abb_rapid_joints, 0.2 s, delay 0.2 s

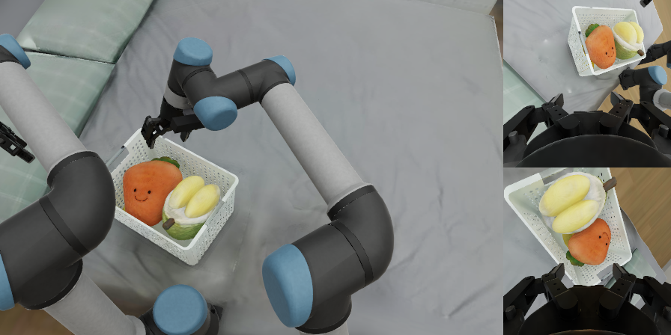R joints -136 -59 57 -91 -69 178, 362 410 327, -22 30 -93, -69 63 36, 85. L joints -123 -72 67 -62 -105 90, 224 724 345, 0 -46 -89, -50 -77 40, 85. Camera -150 36 1180, 50 14 -86, 28 -96 0
T_ROB_R: MoveAbsJ [-136.4,-59.2,56.9,-90.5,-68.7,177.7], vmax, fine, tool0;
T_ROB_R: g_MoveTo 84.7;
T_ROB_L: MoveAbsJ [-123.3,-72.1,67.5,-62.0,-104.6,89.7], vmax, fine, tool0;
T_ROB_L: g_MoveTo 84.9;

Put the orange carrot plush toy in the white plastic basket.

T_ROB_R: MoveAbsJ [-137.3,-59.9,54.0,-86.7,-68.5,176.7], vmax, fine, tool0;
T_ROB_R: g_MoveTo 85.0;
